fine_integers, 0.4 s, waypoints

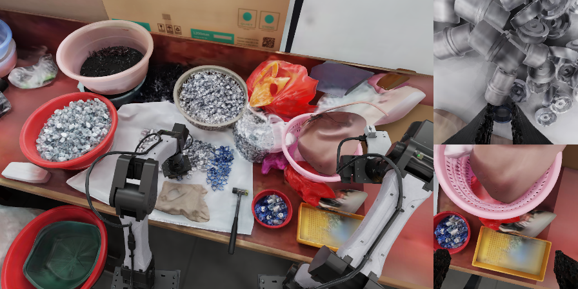R 261 -357 323, 45 0 -89, 2 -100 1, 94. L 370 169 15, -2 0 -100, 34 -94 -1, 19. Camera -83 5 947, 55 2 -84, 5 -100 0
26119,-35719,32262,30497,277,7283,9378,37002,16875,1517,-30912,-5447,285,1851

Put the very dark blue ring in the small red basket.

26136,-35629,32329,30521,295,7224,9398,35232,11789,9517,-31614,-5982,-829,652
